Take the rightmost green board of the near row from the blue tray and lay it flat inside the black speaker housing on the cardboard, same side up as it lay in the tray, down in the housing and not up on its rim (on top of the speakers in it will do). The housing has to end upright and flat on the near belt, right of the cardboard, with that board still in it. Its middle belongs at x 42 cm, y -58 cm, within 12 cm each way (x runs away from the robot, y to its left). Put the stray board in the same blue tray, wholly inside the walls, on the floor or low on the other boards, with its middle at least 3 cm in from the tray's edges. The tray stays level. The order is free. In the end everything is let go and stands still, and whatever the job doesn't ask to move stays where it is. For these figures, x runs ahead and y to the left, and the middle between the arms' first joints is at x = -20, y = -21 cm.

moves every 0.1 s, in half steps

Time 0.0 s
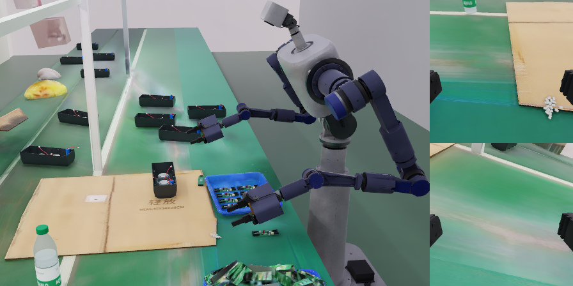C519 R472687800407537490479472594082e623670836 L513680587408538488487500599082e668659608

R503498486502494496460
R504500478507490493460
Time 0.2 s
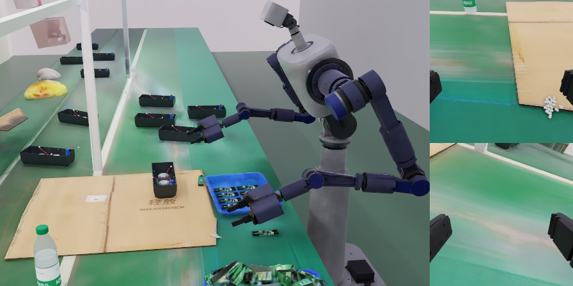C519 R473688799408538489477472593068e622670837 L514680587408538488487500599082e668659608

R509496449512478483473
R516494423517466476490
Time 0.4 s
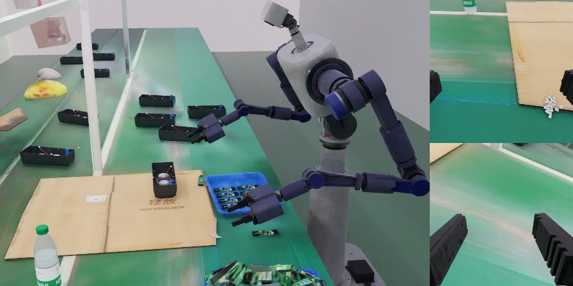C519 R474687790413546481464470589045e614669843 L514680587408538488487500599082e668659608

R518492405521456472500
R519496393523452468500
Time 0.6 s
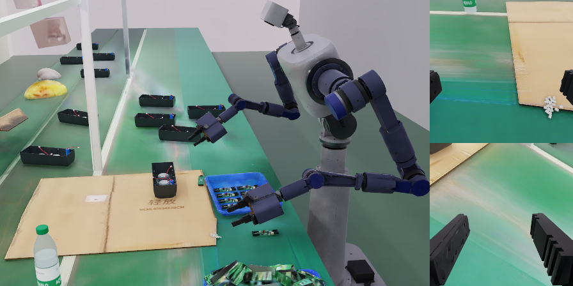C519 R477687779424558470446469578043e600669850 L514680587408538488487500599082e668659608

R519498391523452468500
R519500391521452468500
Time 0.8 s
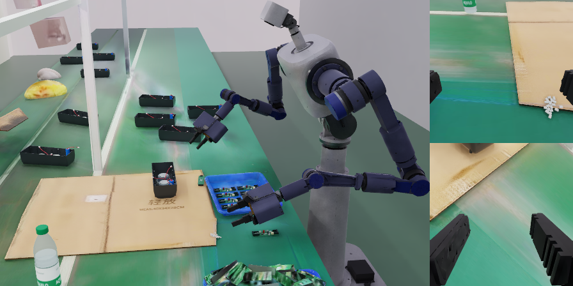C519 R480687766438569462428471563042e583669850 L514680587408538488487500599082e668659608

R517506391521452468500
R517510389521452468500
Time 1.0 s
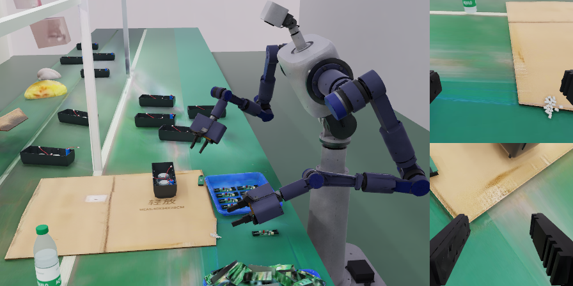C519 R482688754455579459415476546042e566670844 L514680587408538488487500599082e668659608

R517514389521452468500
R519518391521452468500
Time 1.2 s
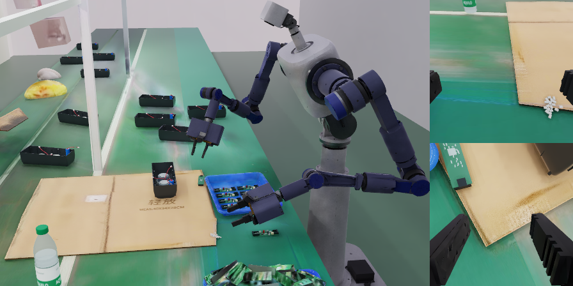C519 R484691742474587459405484527042e551669833 L514680587408538488487500599082e668659608

R518522403519456472500
R513522415519462476500
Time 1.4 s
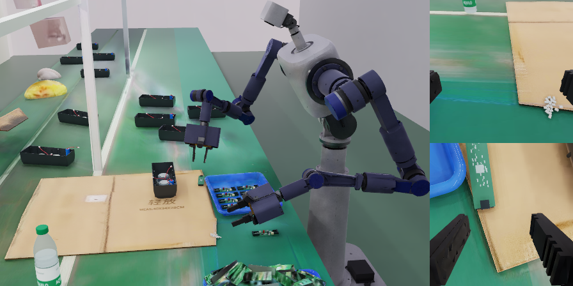C519 R486692734486591461401491514042e543667824 L514680587408538488487500599082e668659608

R508516442512476483500
R505510466507486489500
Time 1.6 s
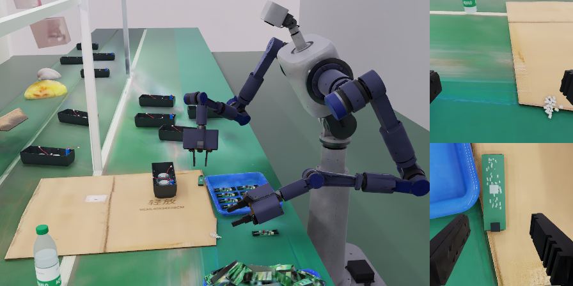C519 R488695725498594465400498502042e536665815 L514680587408538488487500599082e668659608

R501506488505494494500
hold
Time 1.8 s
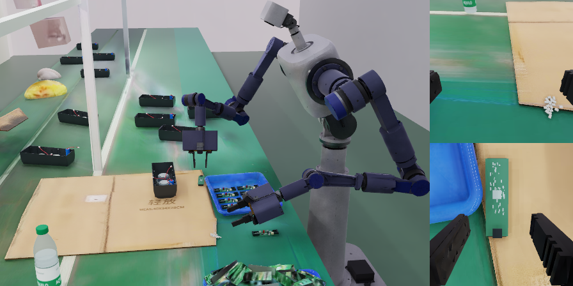C519 R488695724499594466400500500042e535664813 L514680587408538488487500599082e668659608

R497502506
R499502506
R499502506
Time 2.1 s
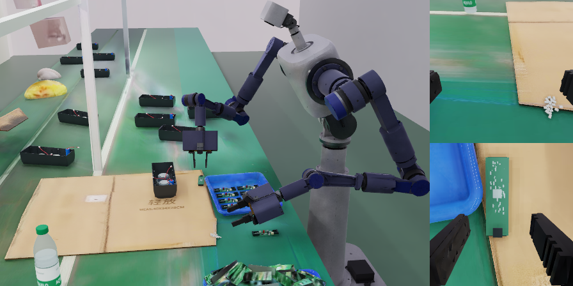C519 R488695724500594466400500500042e535664813 L514680587408538488487500599082e668659608

hold
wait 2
R499508506506500501495
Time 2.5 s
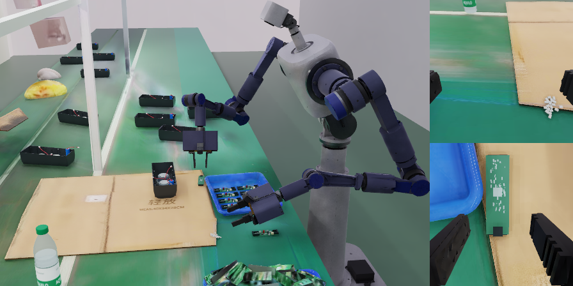C519 R488695724500594466400500500042e535664813 L514680587408538488487500599082e668659608

R501516510510500499495
R503532512516500500500
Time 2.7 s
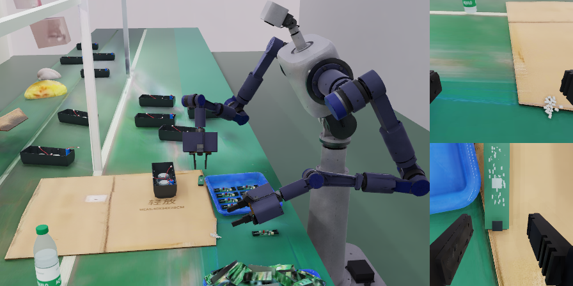C519 R488697726500595470400500500038e534664813 L514680587408538488487500599082e668659608

R504546517522500500500
R503540508514500499500
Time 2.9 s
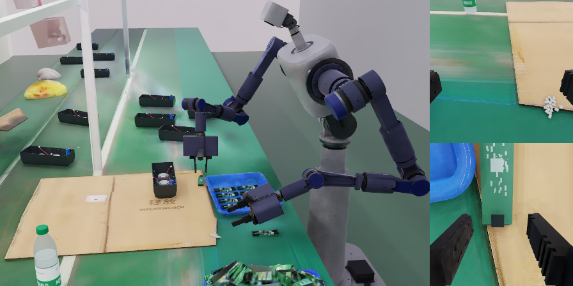C519 R488703728500598479400500500038e534664811 L514680587408538488487500599082e668659608

R500532498
R500524496
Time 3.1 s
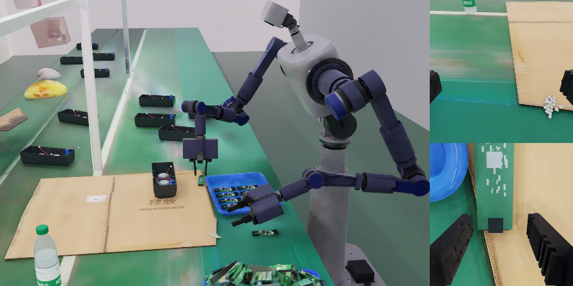C519 R488706728500598480400500501038e534664811 L514680587408538488487500599082e668659608

R500516498
R500508500
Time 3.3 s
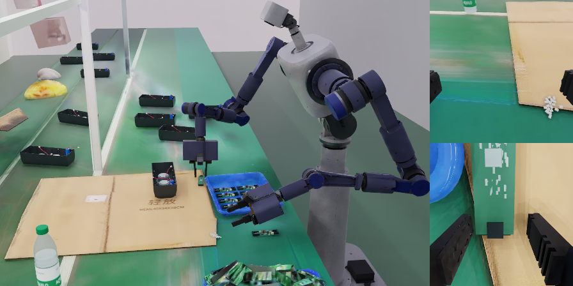C519 R488707727500598480400500501038e535664811 L514680587408538488487500599082e668659608

hold
hold
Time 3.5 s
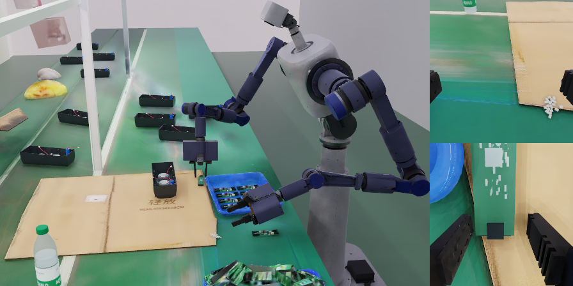C519 R488708727500598480400500501038e535664811 L514680587408538488487500599082e668659608

hold
R502504496
R505506494
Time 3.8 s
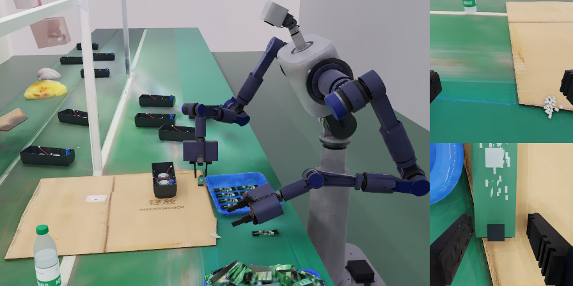C519 R488708727500598480400500501038e535664811 L514680587408538488487500599082e668659608

R502504496
hold
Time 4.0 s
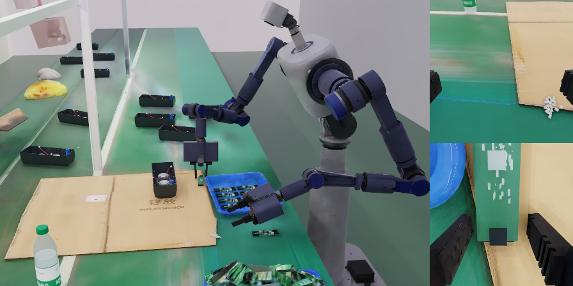C519 R488708727500598480400500501038e535665811 L514680587408538488487500599082e668659608

hold
hold
R500500500500500500477
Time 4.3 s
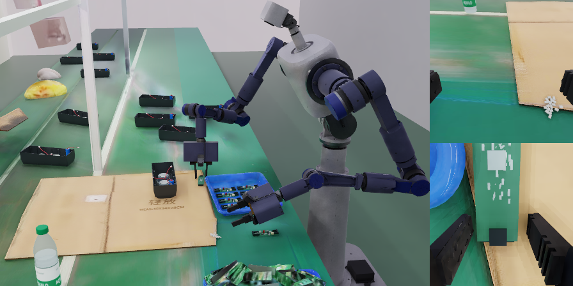C519 R488708727500598480400500501032e535665811 L514680587408538488487500599082e668659608

R500500500500500500477
R500500500500500500489
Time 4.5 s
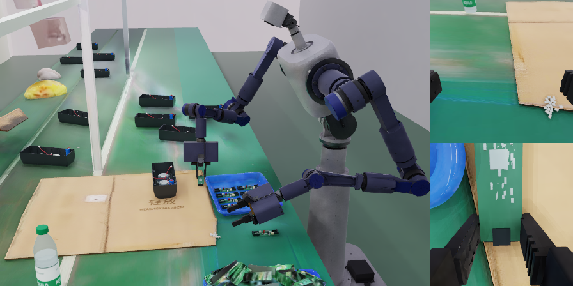C519 R488708727500598480400500501025e535665811 L514680587408538488487500599082e668659608

R500500500500500500490
R500500500500500500490
R500500500500500500490
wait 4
R496488500
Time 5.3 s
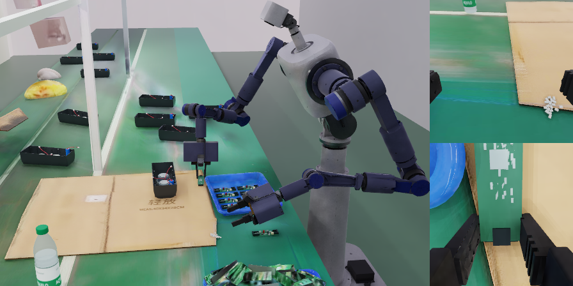C519 R488708727500598480400500500025e535665810 L514680587408538488487500599082e668659608

R490476499
R496454498500512500490
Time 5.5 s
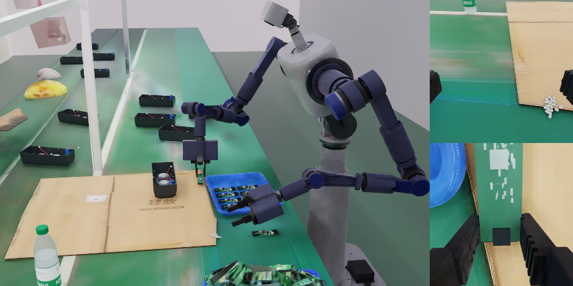C519 R488705727500598480400500502025e534664810 L514680587408538488487500599082e668659608

R505436494500524500490
R527454487500540502490
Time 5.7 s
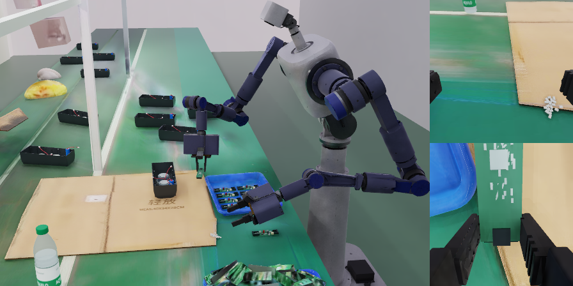C519 R489699726497598481401500515025e535664807 L514680587408538488487500599082e668659608

R548476483500554502490
R558488482498556500490
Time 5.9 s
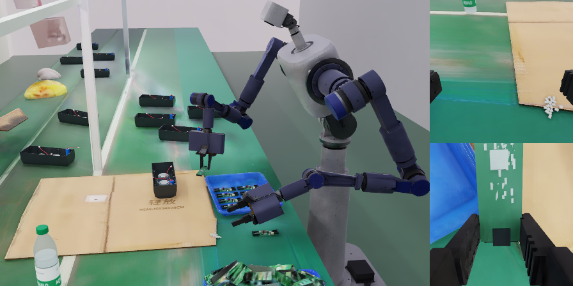C519 R493697725493598481405500532025e538667805 L514680587408538488487500599082e668659608

R558492480498556500490
R556498480500556500490
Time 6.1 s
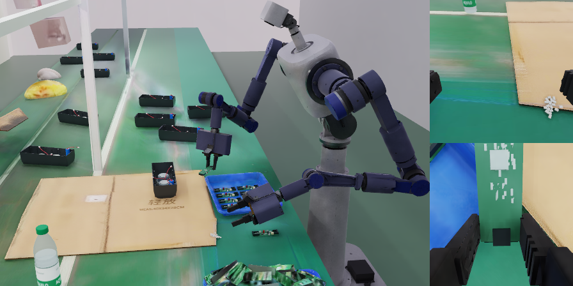C519 R499696723489598483415500552025e544670801 L514680587408538488487500599082e668659608

R557498478500556500490
R559500478500556500490
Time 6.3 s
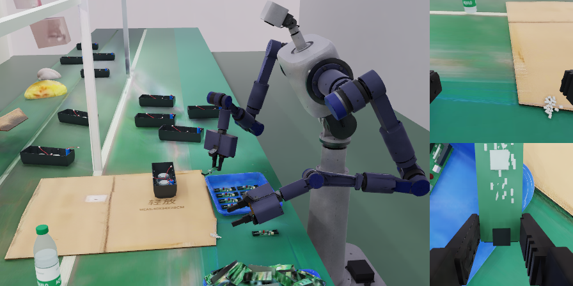C519 R506696720485598486433500574025e552673794 L514680587408538488487500599082e668659608

R559504478500556500490
R559506478500556500490
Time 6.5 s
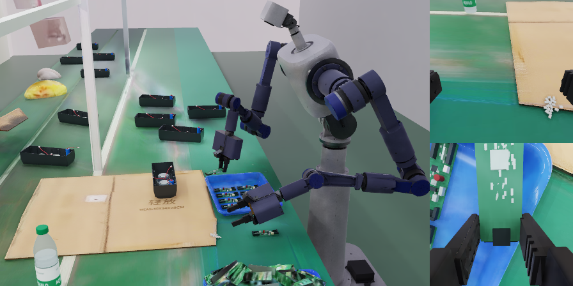C519 R512696718482598490451500587025e560675788 L514680587408538488487500599082e668659608

R559508478500556500490
R548530483500546500490
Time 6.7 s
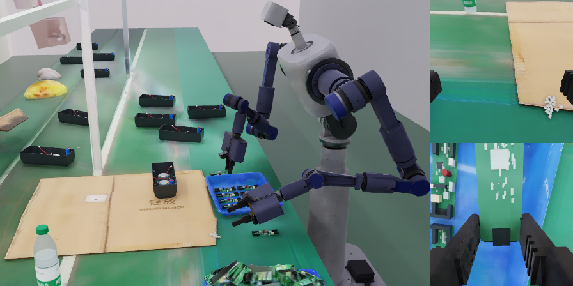C519 R518698716480598494470500595025e567676784 L514680587408538488487500599082e668659608

R538548486498536500490
R521548492500518500490
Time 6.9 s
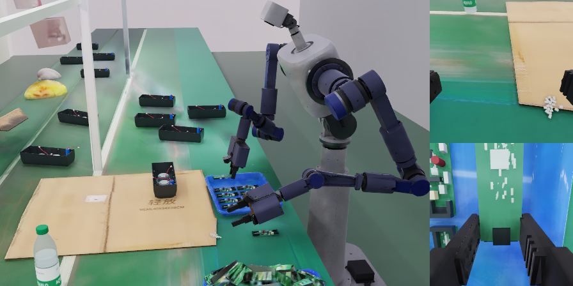C519 R522703714480598495481501598025e573677783 L514680587408538488487500599082e668659608

R508544497
R500530500
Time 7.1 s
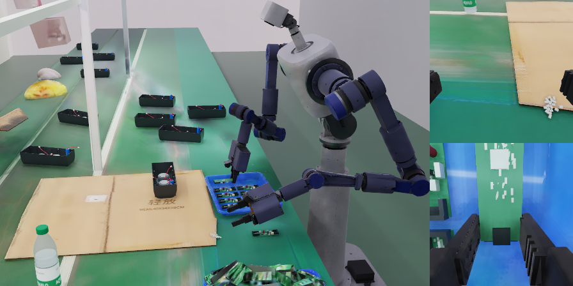C519 R522707714479598496481500598025e575677784 L514680587408538488487500599082e668659608

R502520502
R502510500
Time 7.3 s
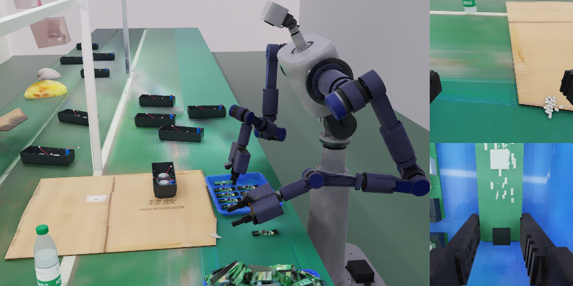C519 R522709714479598496481500598025e576678785 L514680587408538488487500599082e668659608

hold
hold
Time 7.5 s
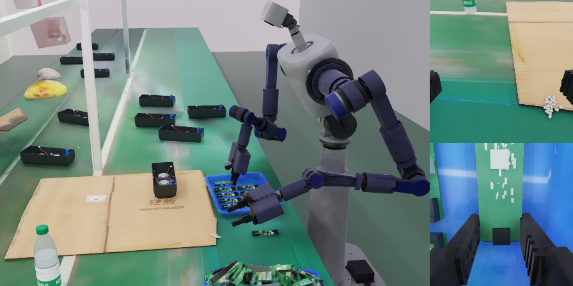C519 R522709714479598496481500598025e576678785 L514680587408538488487500599082e668659608

hold
R500500500500502500514
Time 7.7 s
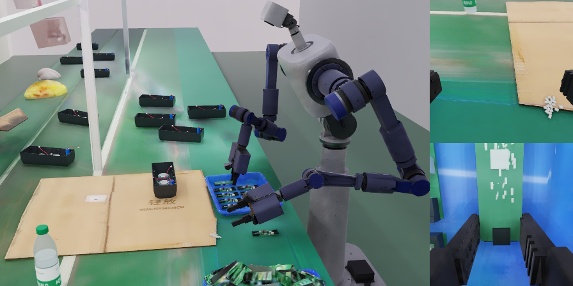C519 R522709714479598496481500598025e576678785 L514680587408538488487500599082e668659608

R500500500500502500513
R500500500500500500506
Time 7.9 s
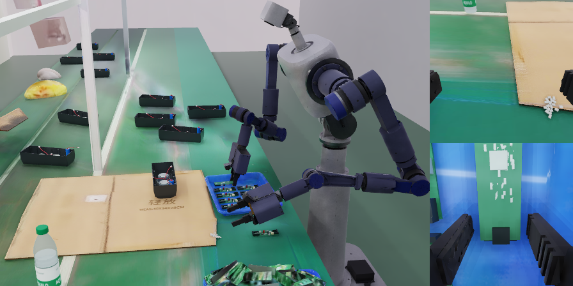C519 R522709714479598496482500598037e576678785 L514680587408538488487500599082e668659608

hold
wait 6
R500486500
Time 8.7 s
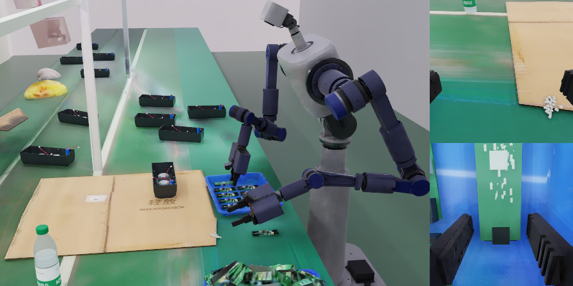C519 R522709714480598496482500598037e576678784 L514680587408538488487500599082e668659608

R502472500
R523452492498498504500
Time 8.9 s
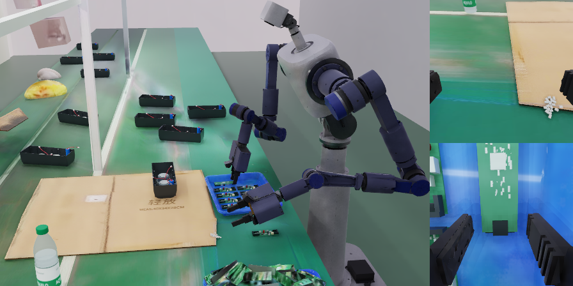C519 R523705714479598496482500598037e576677783 L514680587408538488487500599082e668659608

R542436482497498510500
R564454464497498514500
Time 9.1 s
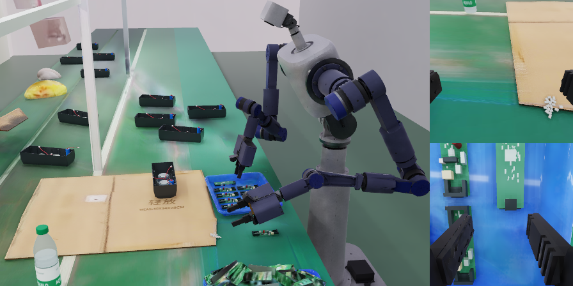C519 R529699712475597495481500598037e578677781 L514680587408538488487500599082e668659608

R579480456496496516500
R562492466497496512500
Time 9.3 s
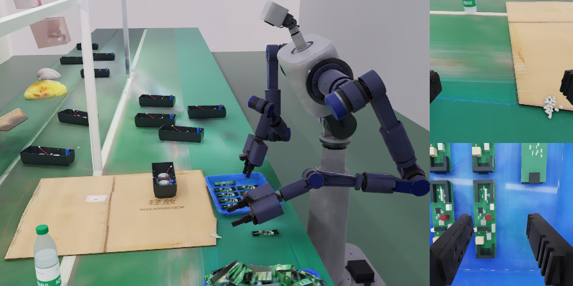C519 R537697707470595493480501598037e582677781 L514680587408538488487500599082e668659608

R534496479497498508500
R515498491
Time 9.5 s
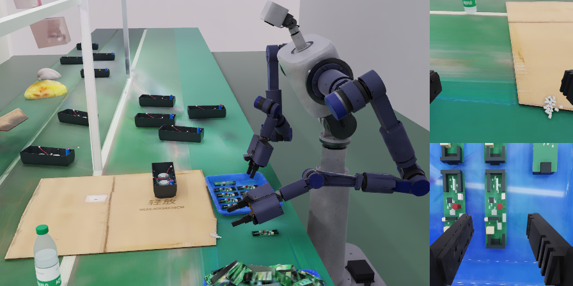C519 R540696705467594492479501598037e584677781 L514680587408538488487500599082e668659608

R504498498
hold
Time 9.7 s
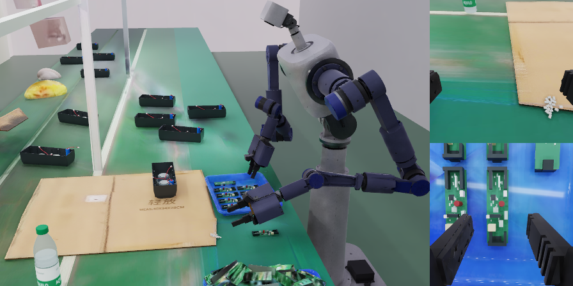C519 R540696705467594492479501598037e584677781 L514680587408538488487500599082e668659608

hold
R496514498
R493530493502502500500
